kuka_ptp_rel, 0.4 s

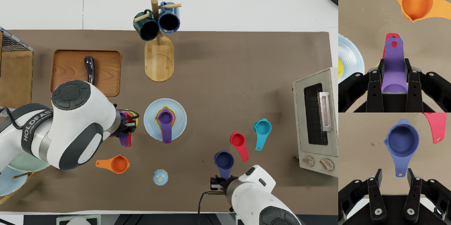R joints 26 -29 9 -158 3 128 34, 289 -210 97, 0 -3 -100, -1 -100 3, 54. L joints 5 6 -36 -118 -3 113 144, 456 170 104, -22 -2 -98, -18 98 2, 36. Camera 461 -5 753, 11 0 -99, 0 -100 0

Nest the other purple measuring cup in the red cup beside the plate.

R: PTP_REL {A1 -0.32, A2 -0.46, A3 -0.36, A4 -0.90, A5 -0.16, A6 0.15, A7 -0.47}
R: GRIP(53.3)
L: PTP_REL {A1 -0.33, A2 0.36, A3 -0.31, A4 -0.40, A5 0.81, A6 0.19, A7 2.32}
L: GRIP(0.0)
